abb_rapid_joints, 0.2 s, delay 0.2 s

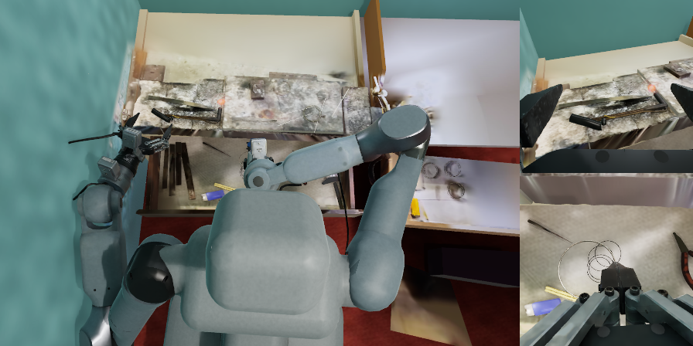R joints 30 73 -83 121 143 16 75, 380 33 -23, 47 7 -88, 13 -99 -1, 1. L joints 99 -64 -73 -135 -39 34 26, 419 331 160, 94 -26 -24, -26 -96 0, 101. Camera -20 13 1109, 30 1 -95, 7 -100 1
T_ROB_R: MoveAbsJ [29.6,73.1,-83.4,121.2,143.3,16.4,75.4], vmax, fine, tool0;
T_ROB_R: g_MoveTo 0.8;
T_ROB_L: MoveAbsJ [99.1,-63.6,-73.2,-135.0,-38.9,33.9,25.6], vmax, fine, tool0;
T_ROB_L: g_MoveTo 101.4;

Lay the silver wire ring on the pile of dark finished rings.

T_ROB_R: MoveAbsJ [22.5,75.3,-91.2,112.1,136.6,17.6,67.8], vmax, fine, tool0;
T_ROB_R: g_MoveTo 0.0;
